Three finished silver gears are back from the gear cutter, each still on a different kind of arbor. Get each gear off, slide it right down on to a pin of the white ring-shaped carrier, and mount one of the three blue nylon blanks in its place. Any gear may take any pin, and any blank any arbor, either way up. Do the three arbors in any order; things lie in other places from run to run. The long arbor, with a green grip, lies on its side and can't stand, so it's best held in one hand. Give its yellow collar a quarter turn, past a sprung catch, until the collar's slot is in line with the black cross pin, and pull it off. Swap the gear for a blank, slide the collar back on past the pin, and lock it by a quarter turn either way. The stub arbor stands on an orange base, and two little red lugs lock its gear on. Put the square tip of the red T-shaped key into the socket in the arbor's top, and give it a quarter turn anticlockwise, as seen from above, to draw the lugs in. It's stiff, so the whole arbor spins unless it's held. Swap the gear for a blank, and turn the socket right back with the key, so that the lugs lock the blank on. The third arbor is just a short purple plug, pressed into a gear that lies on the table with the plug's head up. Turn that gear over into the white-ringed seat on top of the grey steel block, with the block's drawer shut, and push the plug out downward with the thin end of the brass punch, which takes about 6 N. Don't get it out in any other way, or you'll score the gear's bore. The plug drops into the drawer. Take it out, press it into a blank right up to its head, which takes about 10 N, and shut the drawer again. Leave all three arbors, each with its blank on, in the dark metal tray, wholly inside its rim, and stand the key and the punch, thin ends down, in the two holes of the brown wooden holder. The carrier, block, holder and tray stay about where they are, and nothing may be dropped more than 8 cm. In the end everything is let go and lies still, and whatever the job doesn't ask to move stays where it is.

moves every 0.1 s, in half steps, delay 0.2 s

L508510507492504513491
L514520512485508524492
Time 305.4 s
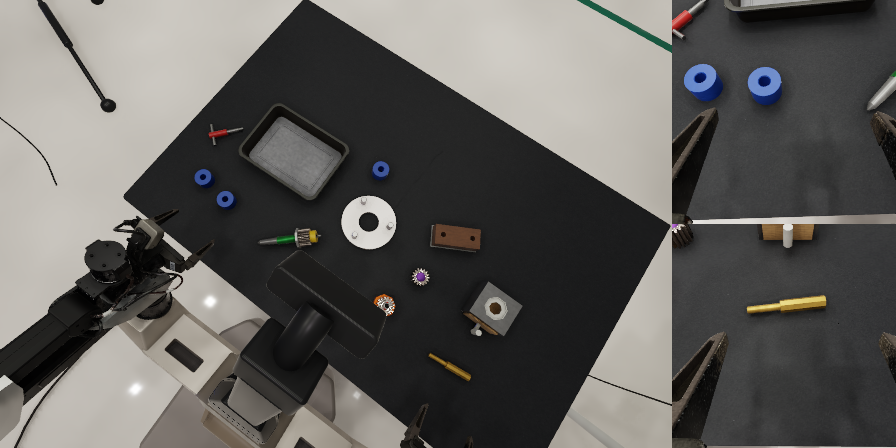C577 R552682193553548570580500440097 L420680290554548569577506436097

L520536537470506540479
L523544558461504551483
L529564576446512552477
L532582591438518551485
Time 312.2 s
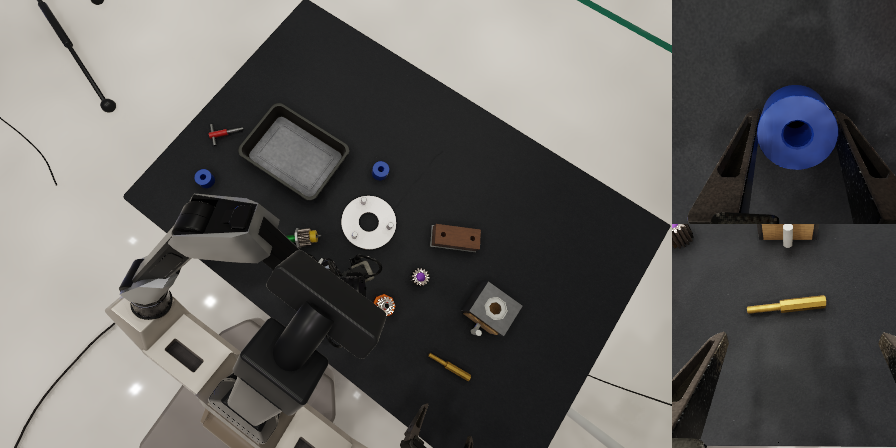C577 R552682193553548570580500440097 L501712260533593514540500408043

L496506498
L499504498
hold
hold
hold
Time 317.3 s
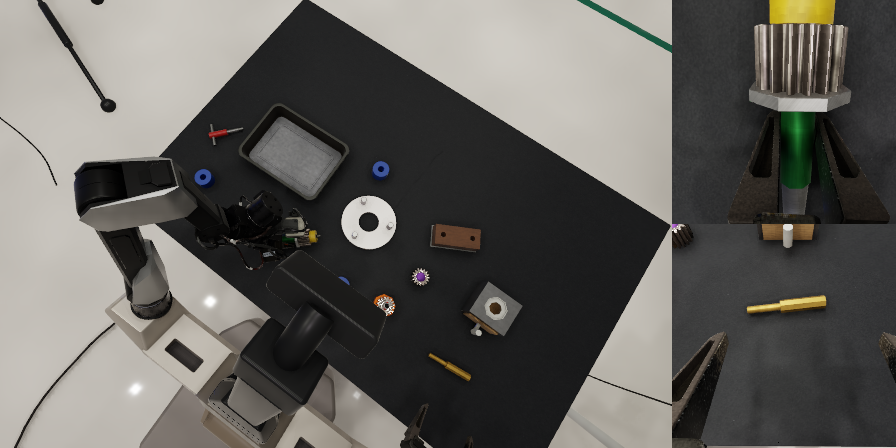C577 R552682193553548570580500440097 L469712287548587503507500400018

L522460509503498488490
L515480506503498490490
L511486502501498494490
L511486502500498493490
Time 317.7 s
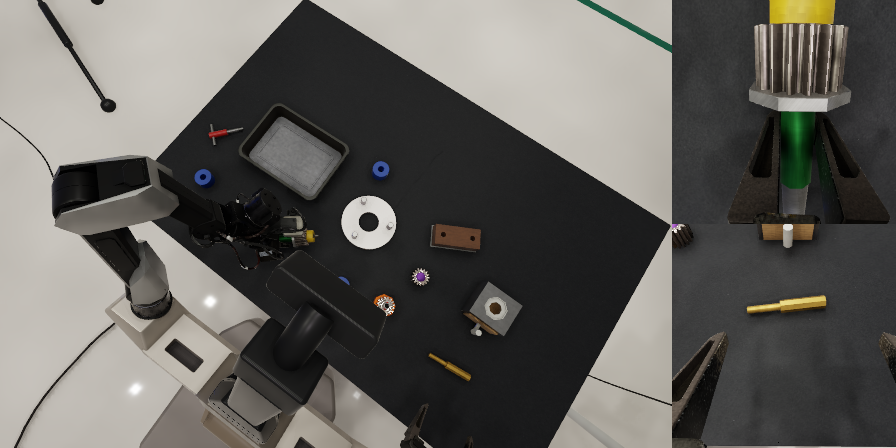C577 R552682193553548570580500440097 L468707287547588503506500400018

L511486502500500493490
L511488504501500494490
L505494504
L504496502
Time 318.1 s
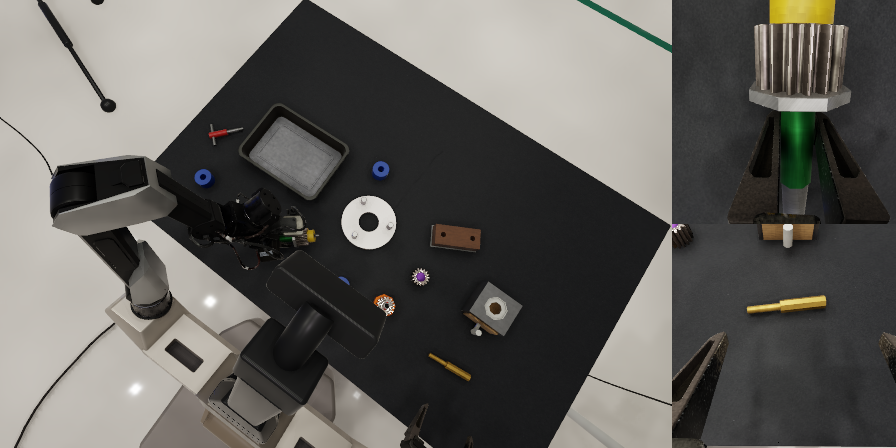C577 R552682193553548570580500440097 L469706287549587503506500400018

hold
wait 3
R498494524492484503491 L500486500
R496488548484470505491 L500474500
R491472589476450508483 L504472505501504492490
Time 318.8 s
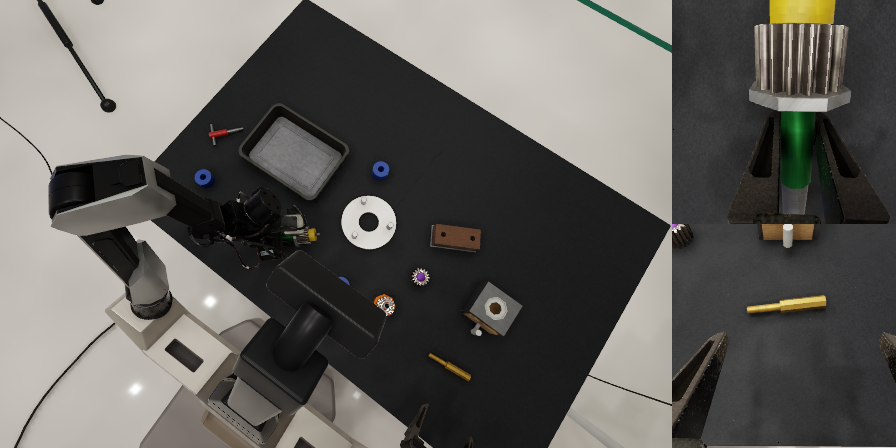C577 R552683194552548571581499441096 L470705287549587503506500400018

R493454615474442505487 L506480508502506486490
R491448639474438502483 L506484508499516476490
R488450648477438499489 L509486508499524468490
R468458655480434500485 L520478513499532456490
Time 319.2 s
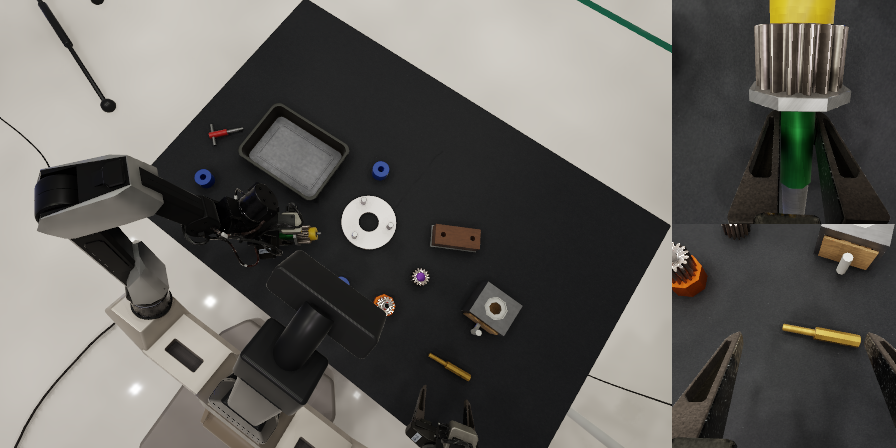C577 R550676210528558576595494471076 L471701287555583500501499400018

R479462653481448494489 L528474514501538447490
R456470649485446496485 L529474516504540448490
R445476648488446494490 L526482515504538452490
R429488640488444494489 L523482511503532458490
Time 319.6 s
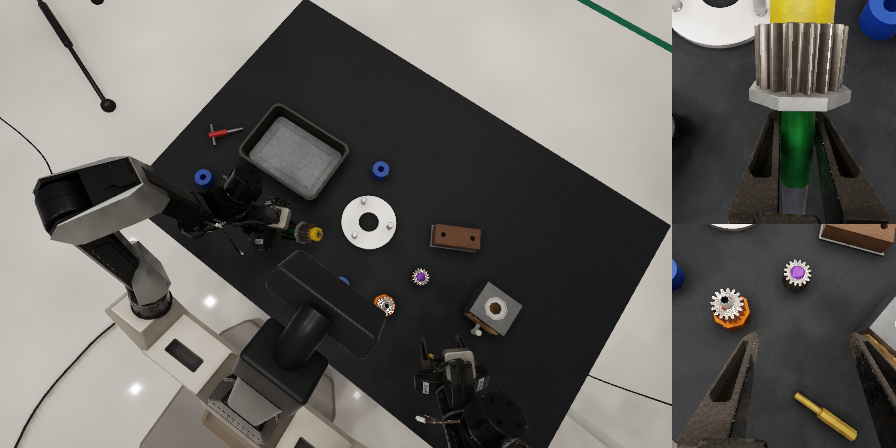C577 R544666237497566575599489513057 L477694289578560482475504403018

R417492636491444494494 L519482506504528465490
R399504622492446496500 L511494502501516482490
R389510615494446495500 L505504504499504496490
R374522596494446495500 L498506501
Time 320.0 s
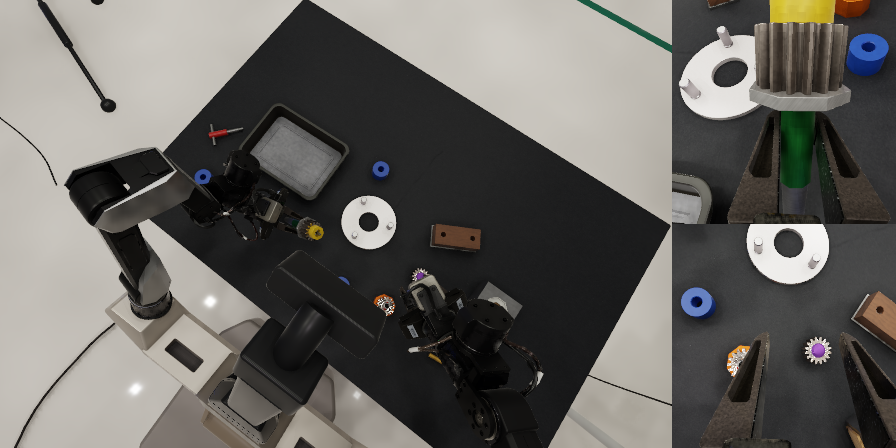C577 R531662261474571566586486549045 L481689290586537466458517411018

R367530586496448495500
R378538558496454495500
R395538540496462495500
R408534523496468495500
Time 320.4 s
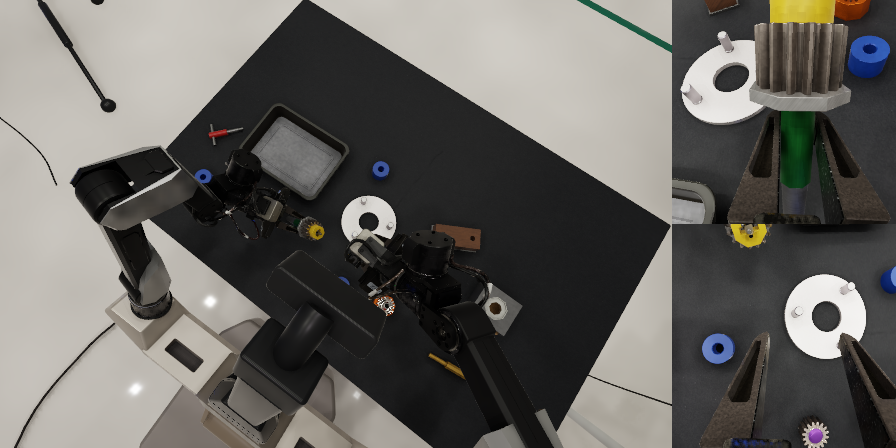C577 R508664277456574552562484576045 L482689290586536465457517411018

R415528520499470496500
R448518514499482498500
R477510509500494500500
R496502505
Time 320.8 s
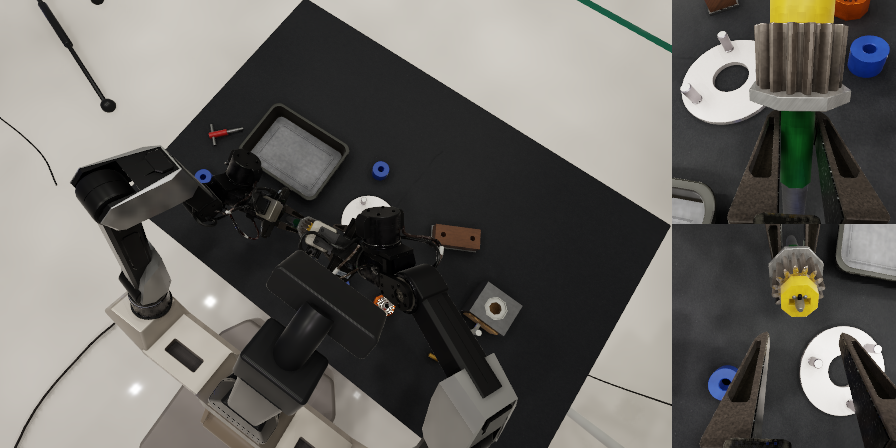C577 R492669281449576540544483588045 L482689290586536465457517411018

R501494504
R502494503
R501492504
R502494503
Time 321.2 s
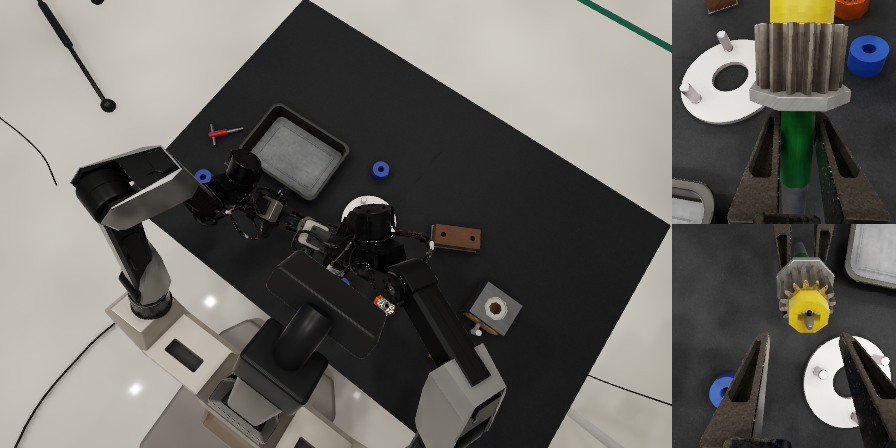C577 R490671282448576539542483589045 L482689290586536465457516411018

R502496503
R501496502
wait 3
R495516506498500504500
R491532514498500507500
R484540519499500506500
R475544516
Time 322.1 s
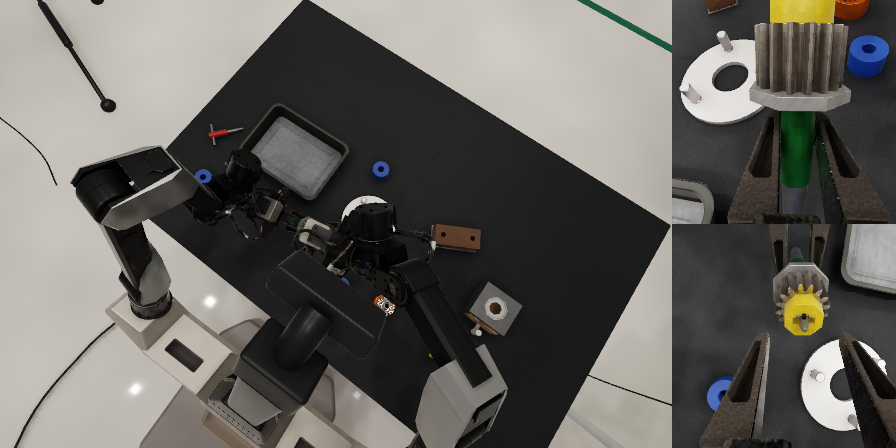C577 R490670283447574540543483589045 L482689290586536465457516411018

R480532510
R486522505
R492510503500500500492
R496504501501500502492
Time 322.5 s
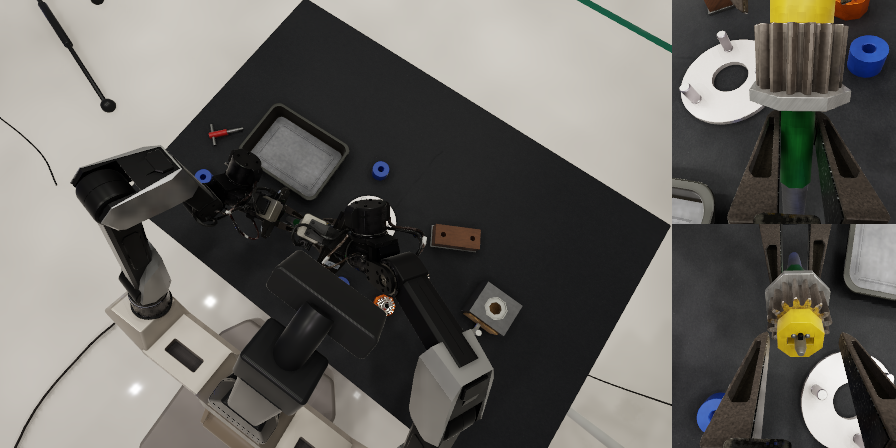C577 R487676286446574539543484589045 L482689290586536465457516411018

R497504500500500500460
R498506497497500500462
R500504500500500500473
R500502500500500500473
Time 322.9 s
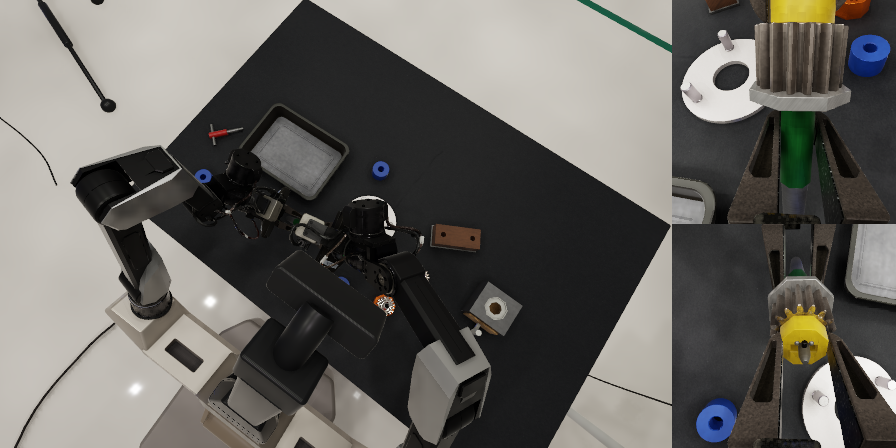C577 R486676286445573540543484589027 L481689290586536465457516411018

R500502500500500500473
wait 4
R500498500506492495490
R502496499513482490490
R502498499526466481490
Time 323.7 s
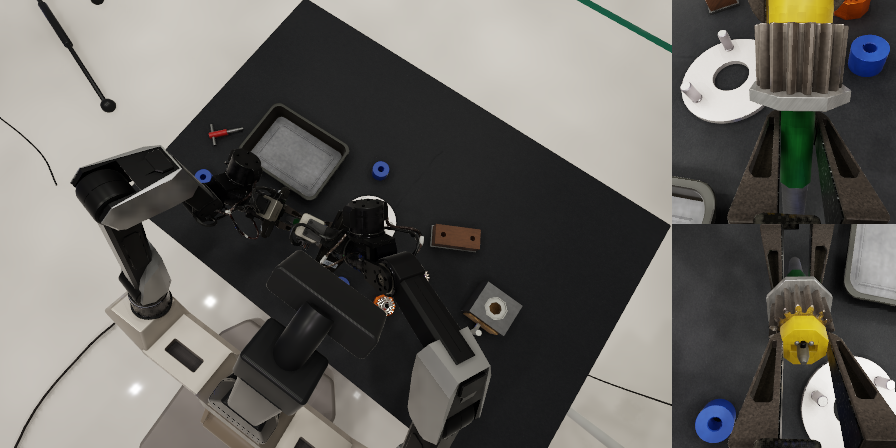C577 R486676286445573540542483589027 L481689290586536465457516411018

R503498500535452474490
R503498500539448471490
R504500502540448470490
R504500502541448472490
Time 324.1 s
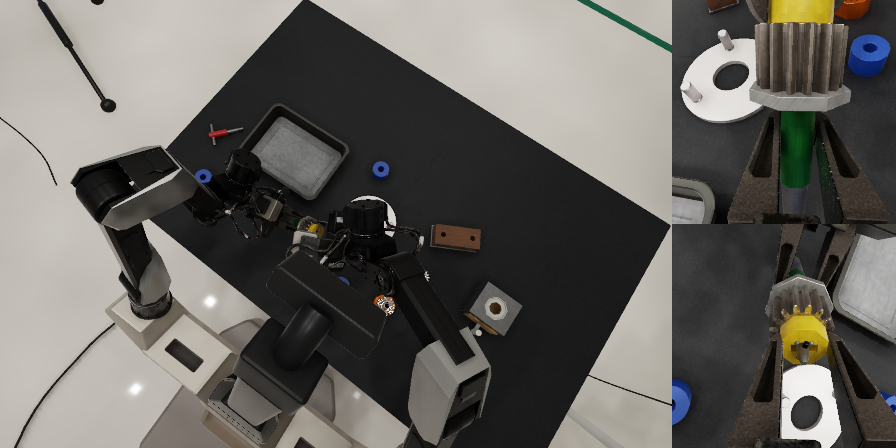C577 R486676286445573540512460591027 L481689290586536465457516411018

R504498502541448472490
R505498504540448470490
R505498504540448470490
R504498502539450471490
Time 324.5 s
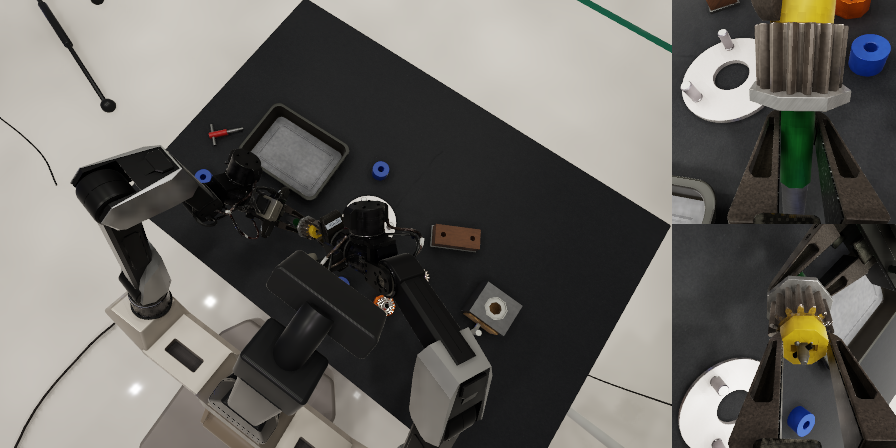C577 R486676286444573539468437571027 L481689291586536465457516411018

R504500502539450471490
R504498502531460477490
R502498503525470484490
R502498503513484490490
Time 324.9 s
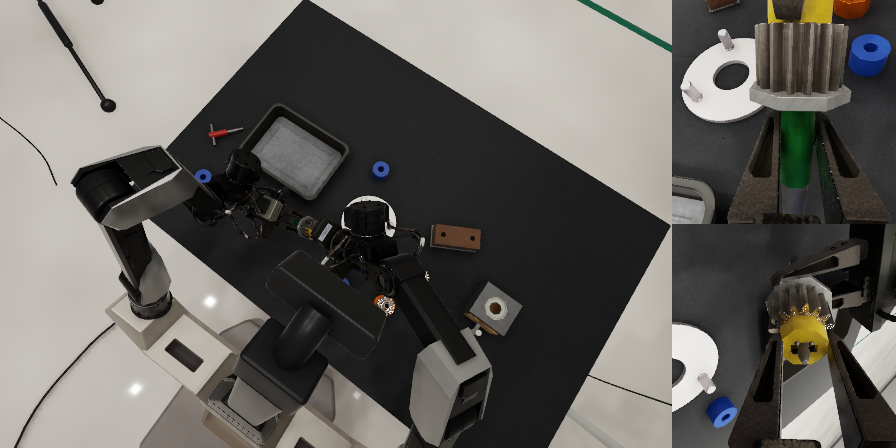C577 R486677286445574539434433533027 L481689291586536465457516411018

R504496505
R502498503
R502498503
R502498503
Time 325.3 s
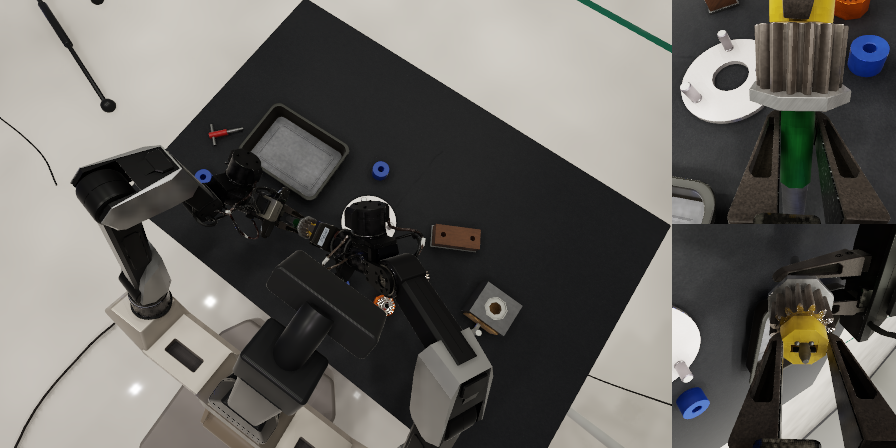C577 R487676286445574539427434521027 L481689290586536465457516411018

R502498503
R502498503
R502500503
R502498503
R502498503
hold
R504496499
R506492498
R514482495
R520472490501502502490
R526464485
R527464483
R519474489
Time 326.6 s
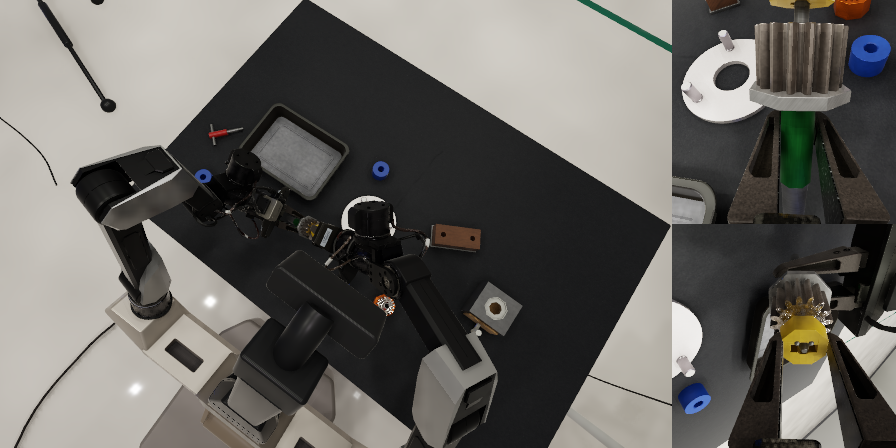C577 R488674285445574539428434521027 L482689291586536465457516411018

R510486493
R497498490
R496502491
R494504492
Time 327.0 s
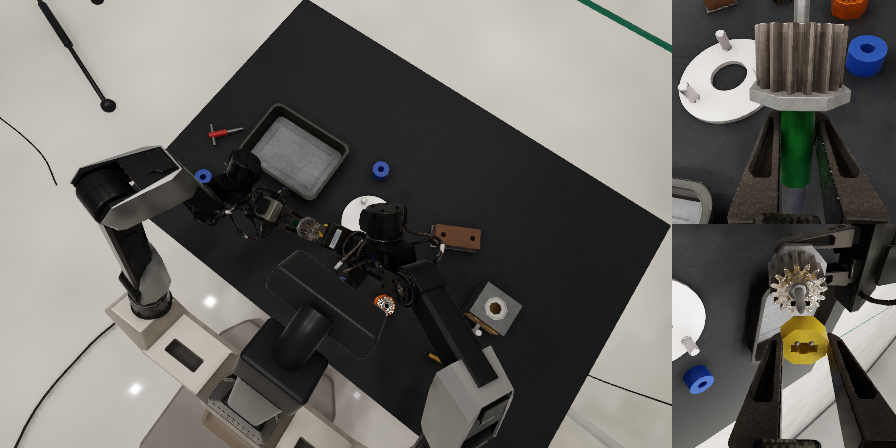C577 R492670284445573542428434521027 L481689290586536464457516411018

R494504492
R494504492
R496502495
R498500497
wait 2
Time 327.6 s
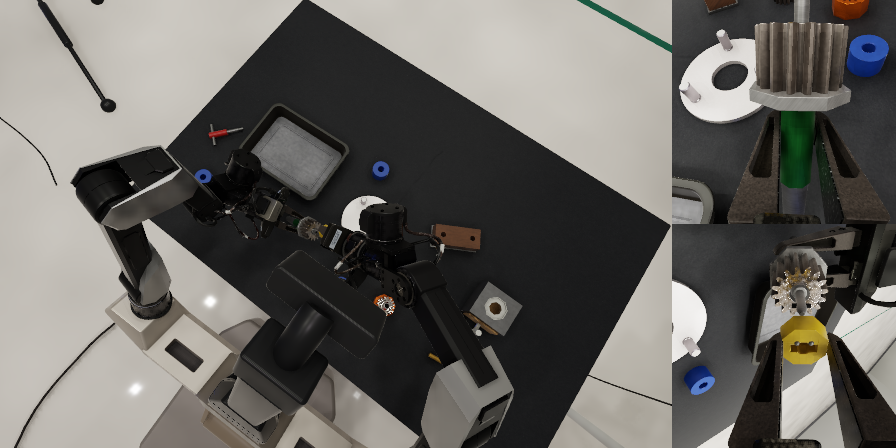C577 R492670284445573541428434521027 L481689290586536465457516411018

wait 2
R503496498
R506490495
R508492497
R508494497500500497490
R512502493494504492490
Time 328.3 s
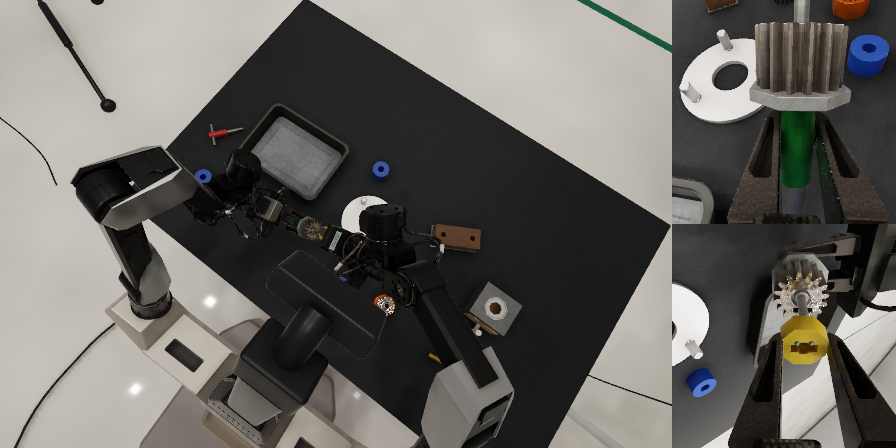C577 R492670283445573540428434522027 L481689290586536465457516411018

R517510490489506488490
R535538474478512477490
R553566458465516466490
R564600442455518459490
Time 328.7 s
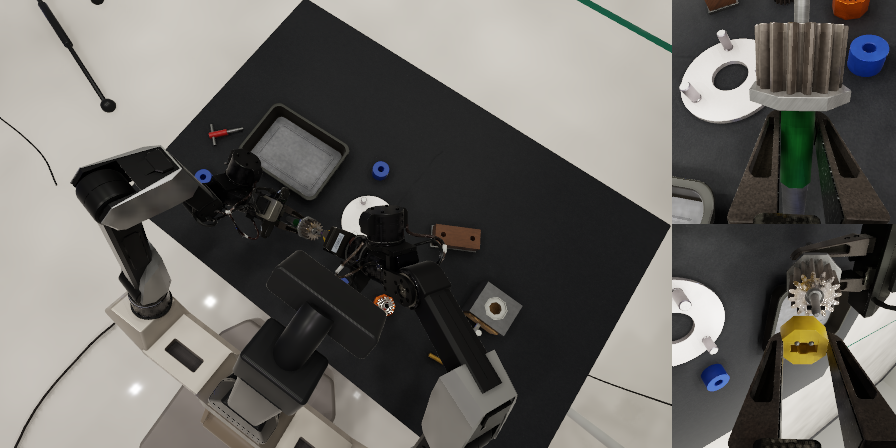C577 R496671281452579537424441528027 L481689290586536465457516411018

R569620439452518456490
R564630445457518459490
R556632451461518461490
R543614463471514471490
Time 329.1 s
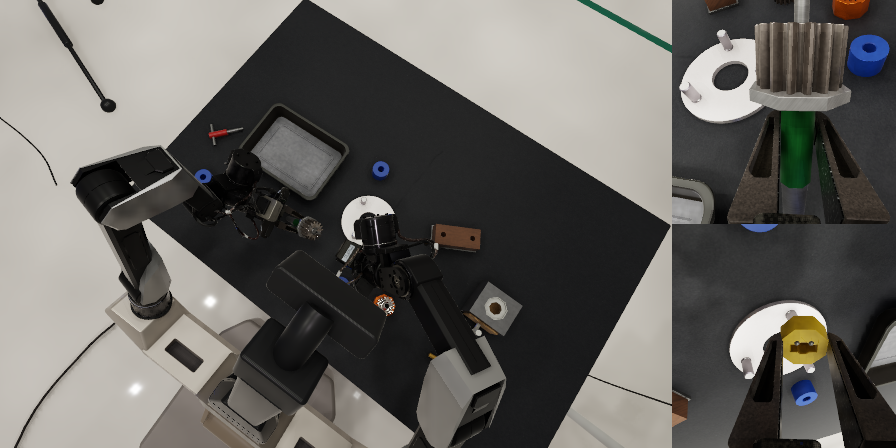C577 R508688271480596518418473550027 L481689290586536465457516411018

R530594473480508480490
R515568486489504488490
R505552496
R501530502
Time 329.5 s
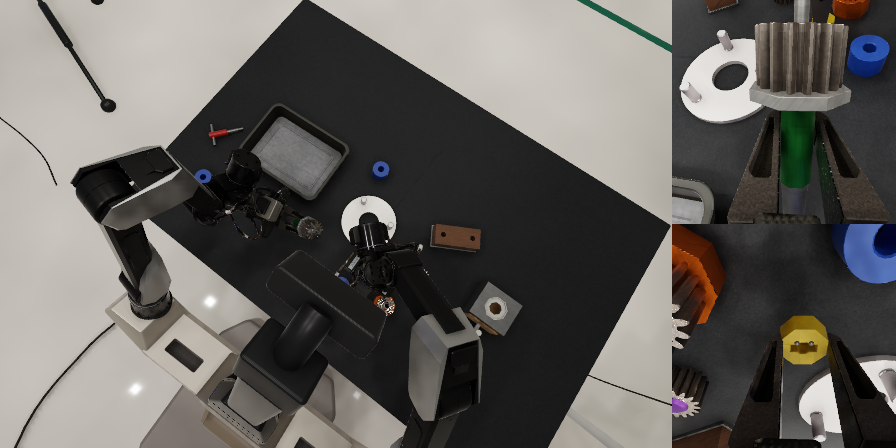C577 R516708265498600502420498560027 L481689290586536465457516411018

R502514499
R500504500
hold
hold
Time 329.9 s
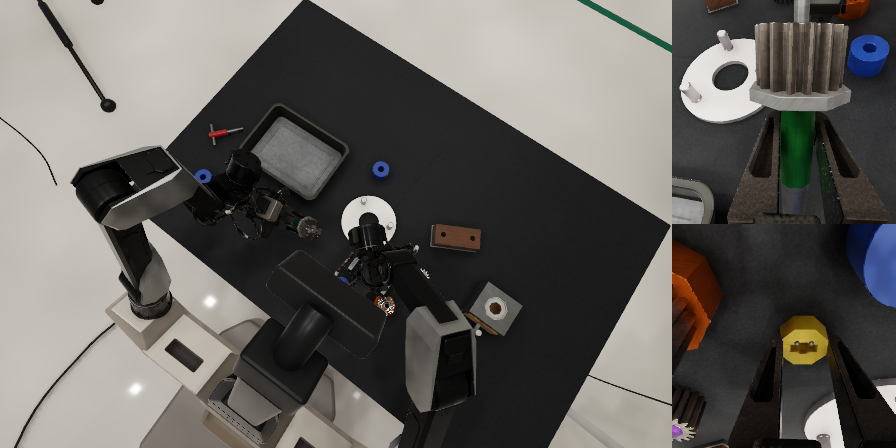C577 R516712265500600501420499560027 L481689290586536465457516411018

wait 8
R500502500501500502514
R502502499501500502513
R502502499500502500511
R500496497
R498494501
R500496500
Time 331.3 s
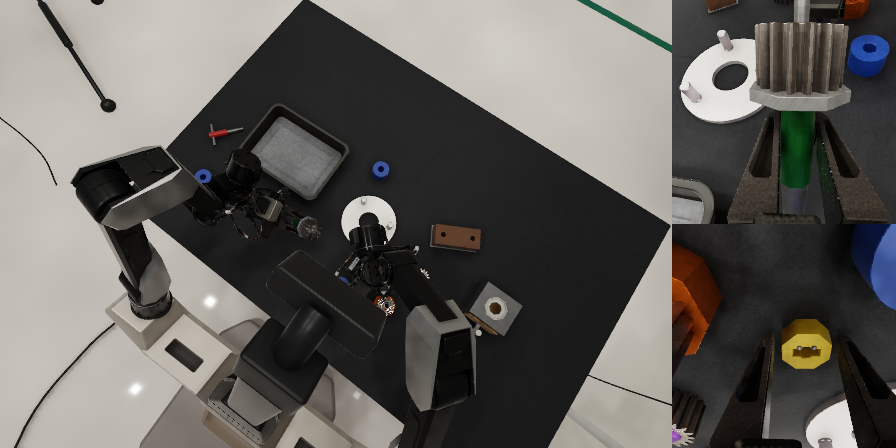C577 R517714265500600501420499560039 L481689290586536465457516411018

hold
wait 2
R499470508506500501500
R496444515508500501500
R498408504508502504500
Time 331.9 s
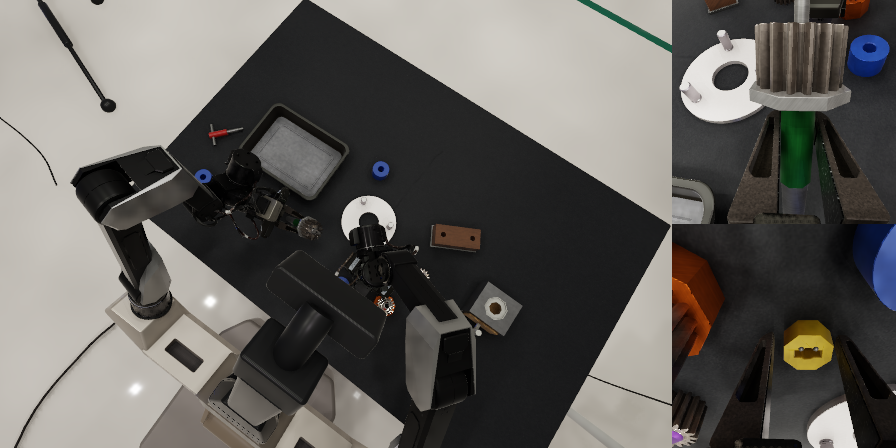C577 R517713264500600500420500560039 L481689290586536465457516411018

R503392488506502505500
R509372466505502506500
R511360454503502508500
R508360454502508516500
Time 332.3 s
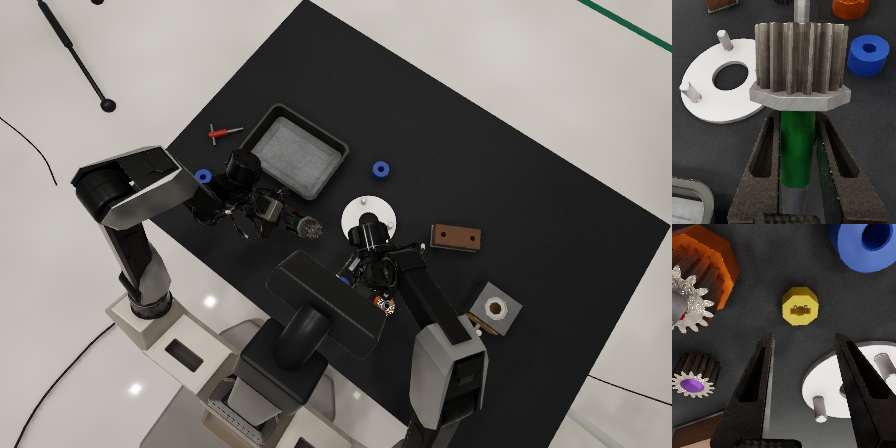C577 R516698262498600502421497561039 L481689290586536465457516411018

R505368459498512524500
R487404482495522544500
R468438507492532560500
R457470519487538570500
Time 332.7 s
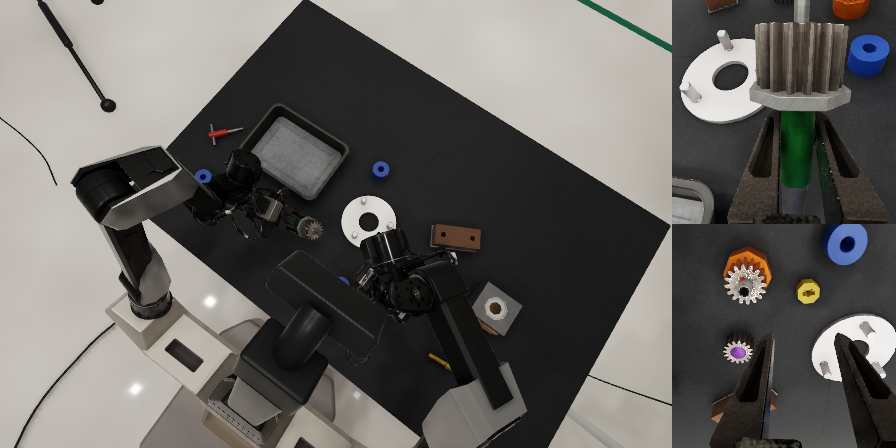C577 R516673253483599500426488566039 L481689290586536465457516411018

R450486520483536575500
R445498533487536577520
R445504543489538576520
R438516561489540576512
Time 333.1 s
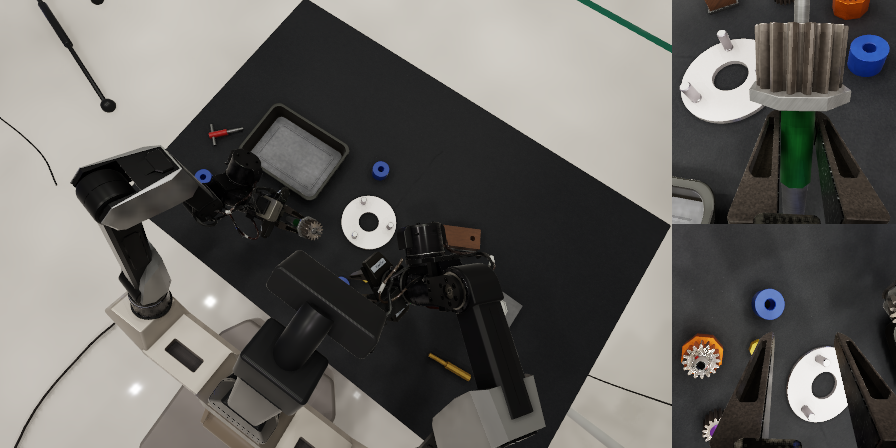C577 R505666257436577502458464583043 L481689290586536465457516411018

R435526573487540577500
R443538587494528559500
R448546601496518545500
R462552583496508525500
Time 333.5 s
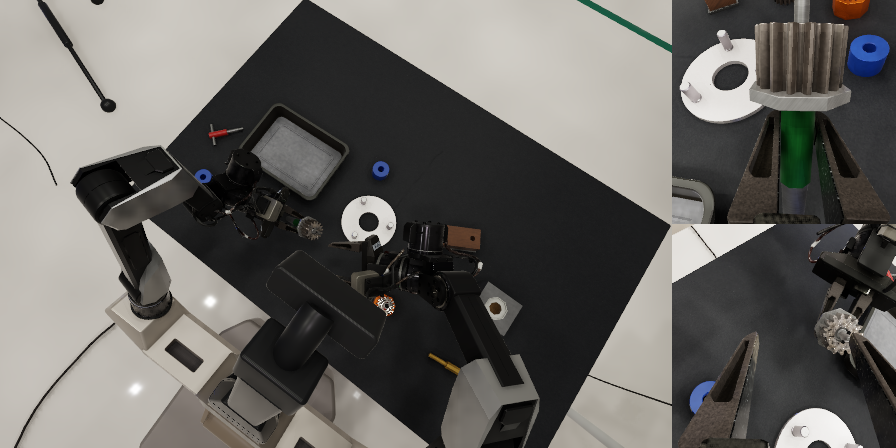C577 R493666271409536520504459591058 L481689290586536465457516411018

R474550559496502511500
R488528531
R495512514
R500504503
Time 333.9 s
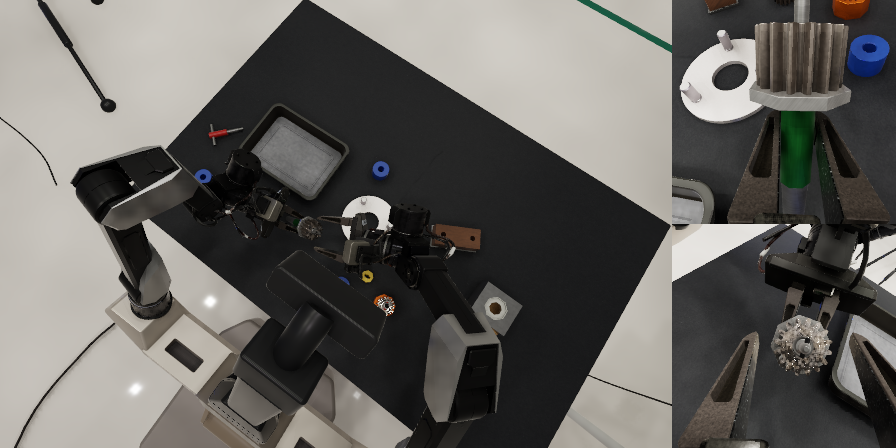C577 R487673285405521525516463592058 L481689290586536465457516411018

hold
hold
hold
hold
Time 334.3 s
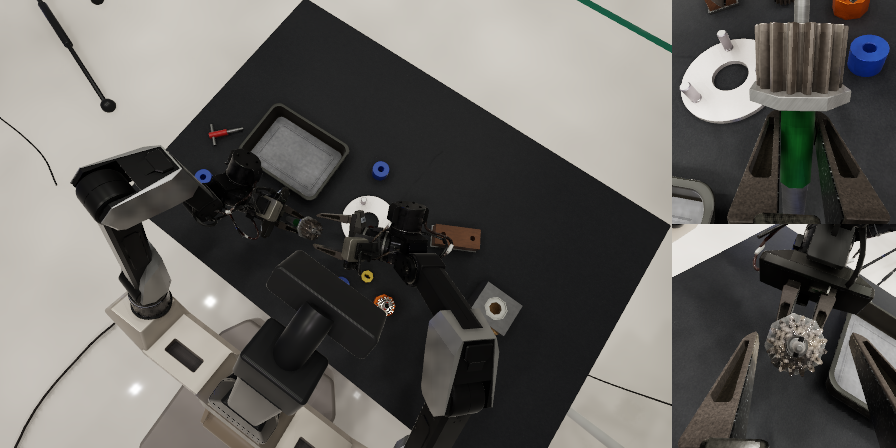C577 R487674286405520525517463591058 L481689290586536465457516411018

R488518501498500501500
R480534503496498505500
R476540508
R476540515498500501500
R482526513
R490512507
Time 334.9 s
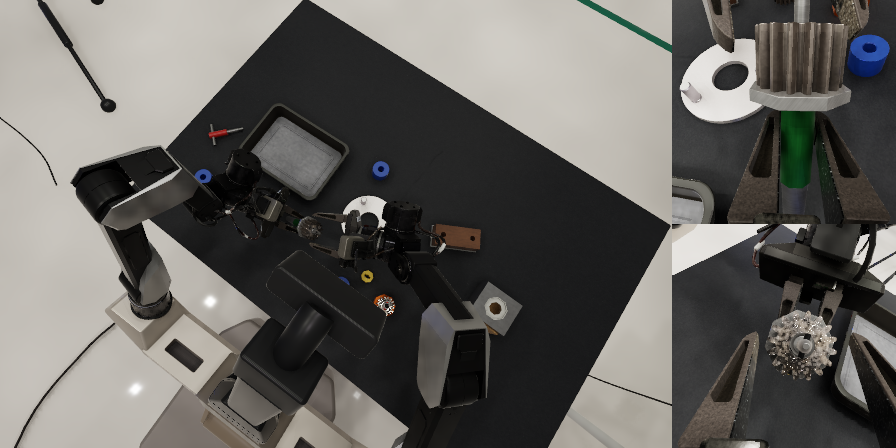C577 R484678287405518525517464592058 L481689290586536465457516411018

R498506504499502498494
R500500503499502498494
R498500501500500500460
R500500500500500500460
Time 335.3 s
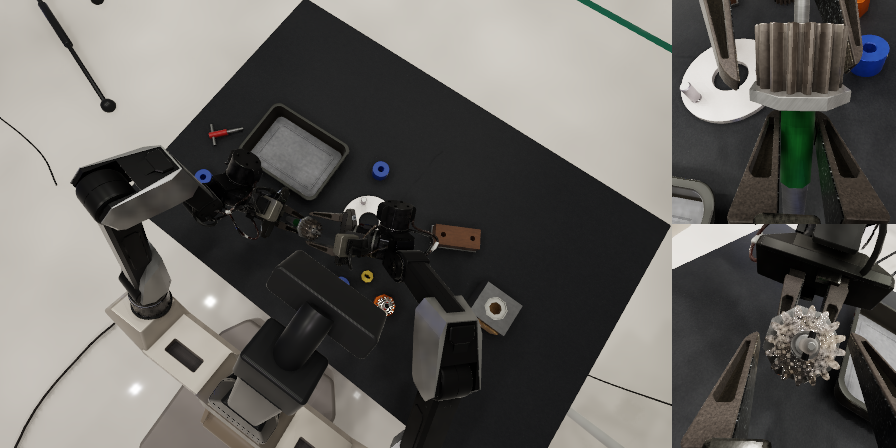C577 R482681289405518525518464592055 L481689290586536465457516411018

R500500500502500499460
R500500500502500499460
R500498500500500500460
R504494499
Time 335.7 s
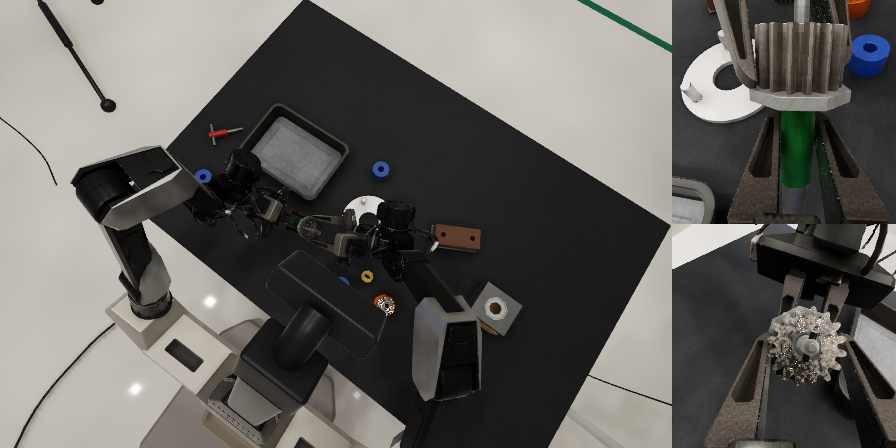C577 R482681289405518525518464592042 L481689290586536465457516411018

R508488497503500500490
R518474491
R526460485
R537450483
R539446481
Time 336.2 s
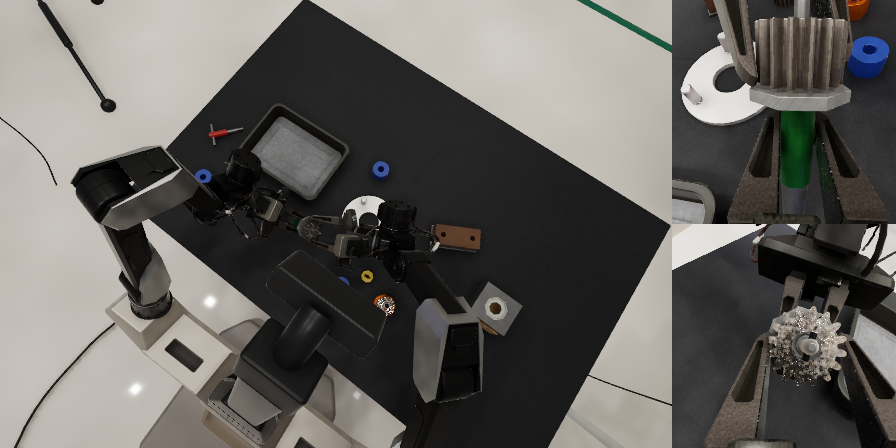C577 R483679288405518525517464592042 L482689290586536464457517411018

R537448480
R535448477
R524462485
R511476492
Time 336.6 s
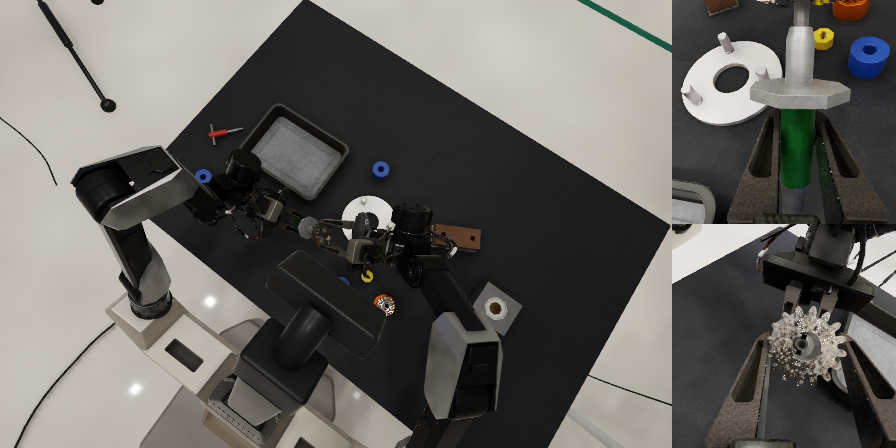C577 R489672284405519525517465592042 L482689290586536465457517411018

R500484497
R500488497
R500488497
R499486498
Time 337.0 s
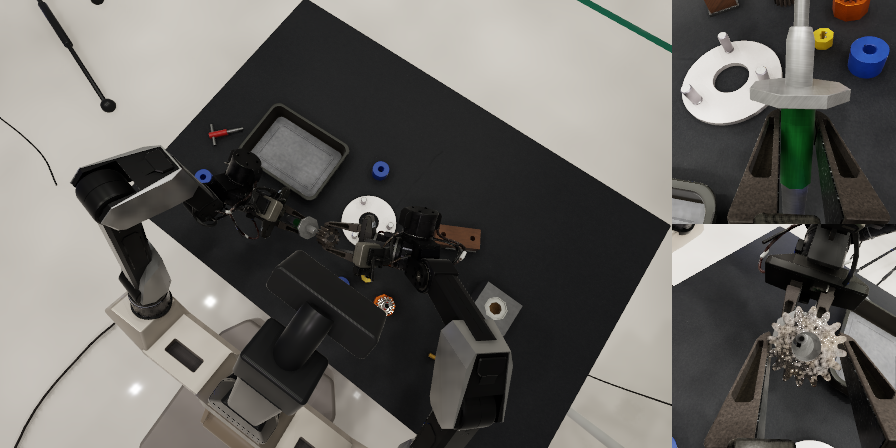C577 R491671283405519526518465592042 L482689290586536465457517411018

R500490500
R500492500
R500496500
hold
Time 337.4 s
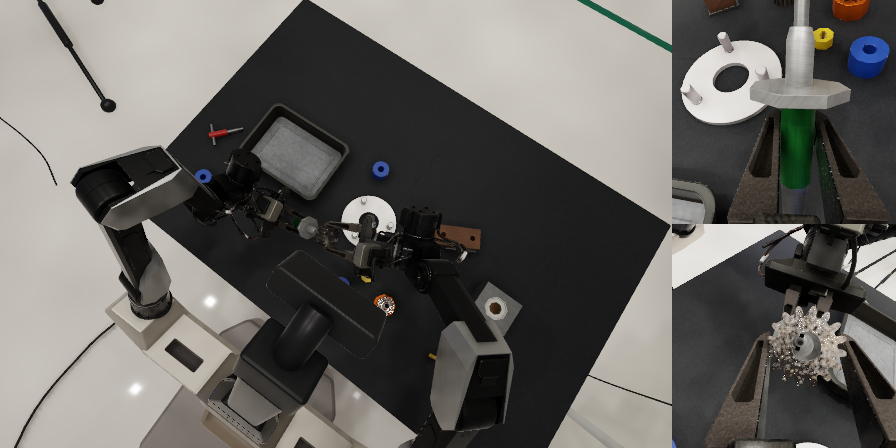C577 R491670282405518526518464592042 L482689290586536465457517411018

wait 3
R503496498
R506492495
R508492497
R507496500497502500490
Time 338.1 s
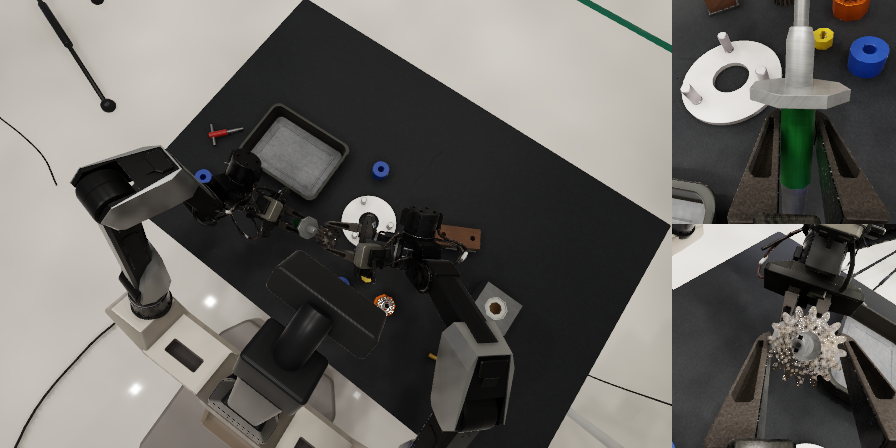C577 R491669282405518525518463591042 L482689290586536465457517411018

R516502505492508496490
R524504509490512493490
R549510519482524486490
R567514527473534480490
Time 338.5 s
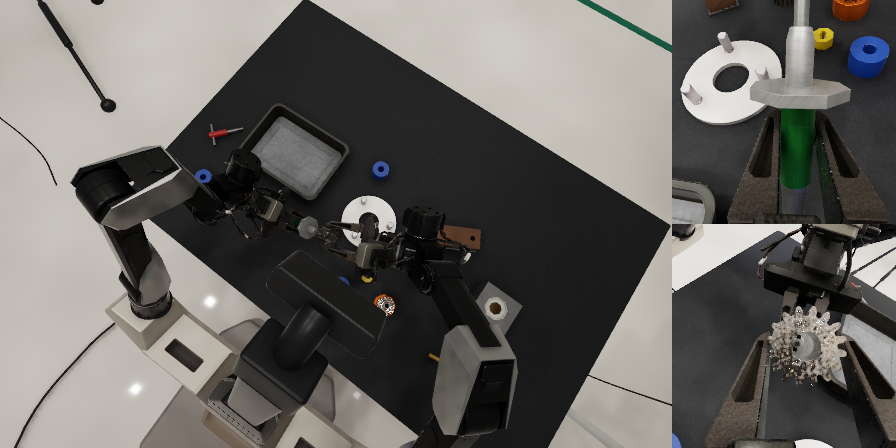C577 R493668282406520527519466592042 L482689290586536465457517411018

R583532535465542473490
R590548541461546471490
R593570541457548472490
R594588540455548473490
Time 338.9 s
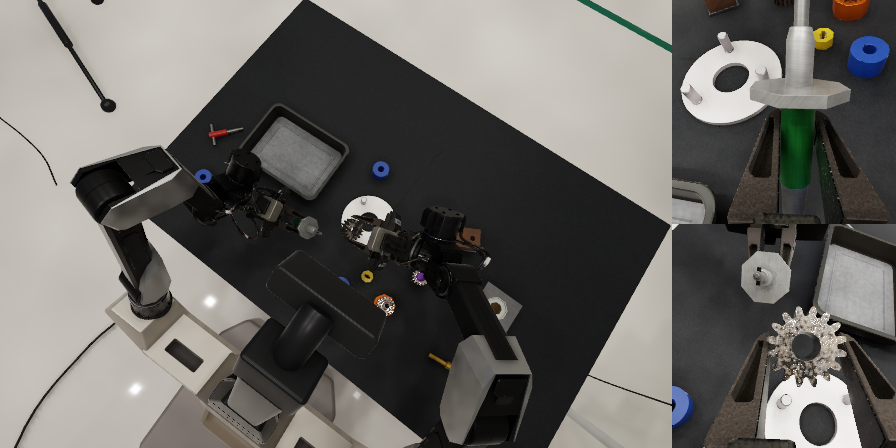C577 R506673288419540543538480590042 L482689290586536465457517411018

R584600533457544475490
R572606526461540477490
R548588514470528483490
R533566508479518488490
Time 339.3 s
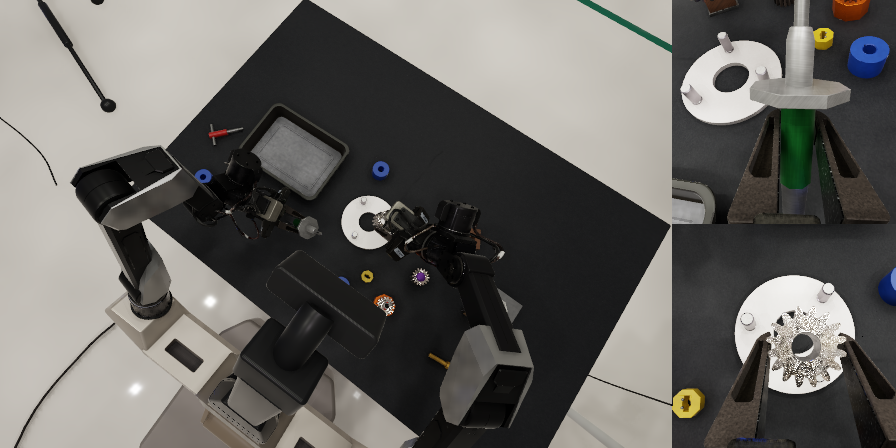C577 R524688295445567550563495577042 L482689290586536465457517411018

R517540503486510495490
R510528500493504498490
R509522498
R510522500
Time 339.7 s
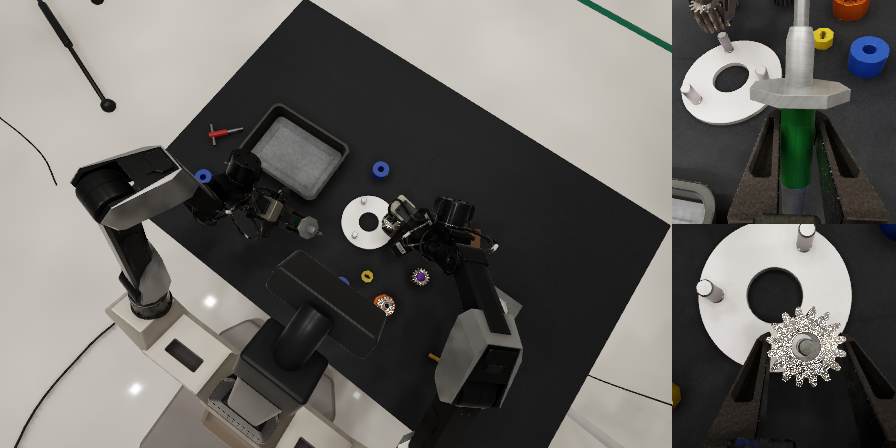C577 R529698296454576547571500570042 L482689290586536465457517411018

R507518500
R504514499
R503510498
R502508499
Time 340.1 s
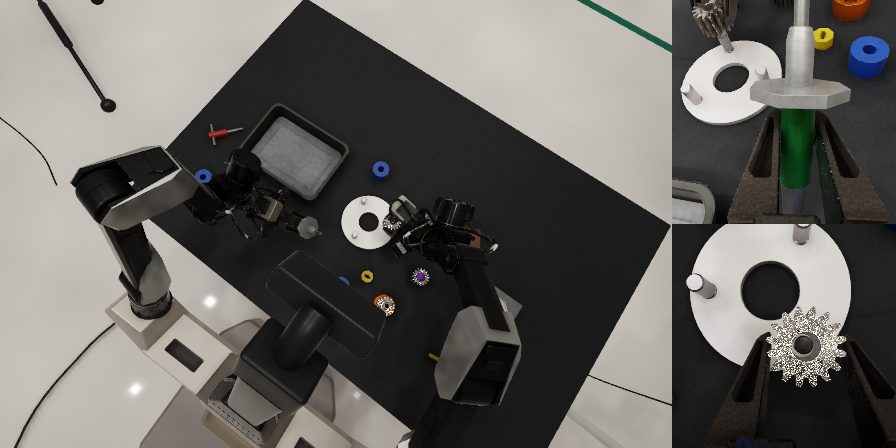C577 R530700297455576547571500570042 L482689290586536465457517411018

R503506498
R503506498
R502506499
R502506499
R502504499
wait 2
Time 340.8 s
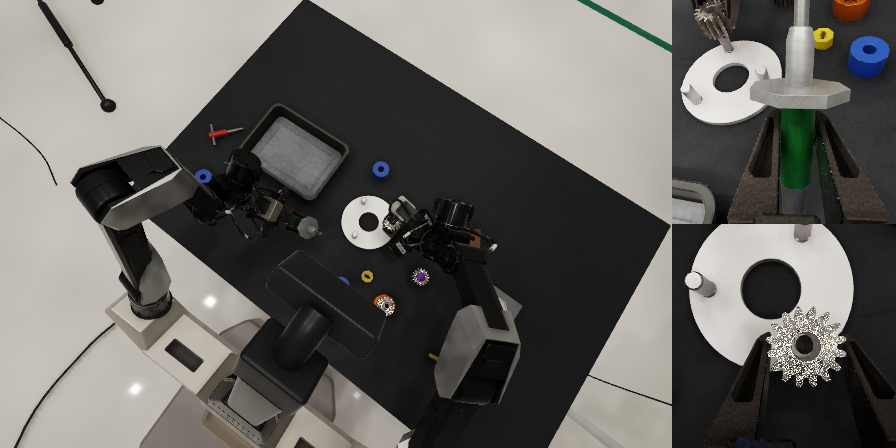C577 R530701296455576546571500570042 L482689290586536465457517411018

hold
R503506500503500500490
R505510504
R504510502
R500506503
R497504502
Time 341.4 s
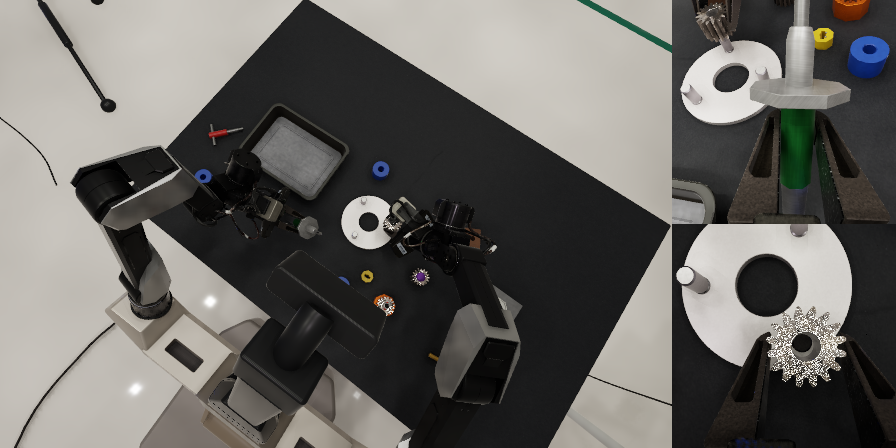C577 R531702297455576547572499570042 L482689290586536465457517411018

R496504501
R497508502
R498512501
R497512500
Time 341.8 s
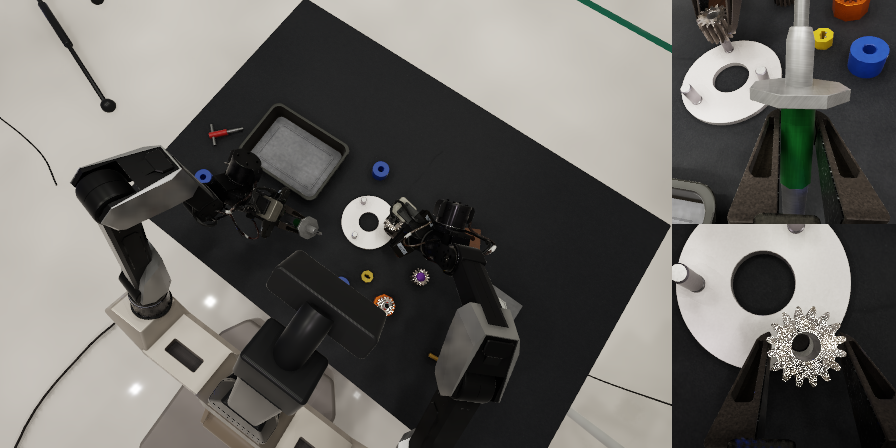C577 R531703297455576547572499570042 L482689290586536465457517411018

R497510500
R498508497
R498506497
R499506498
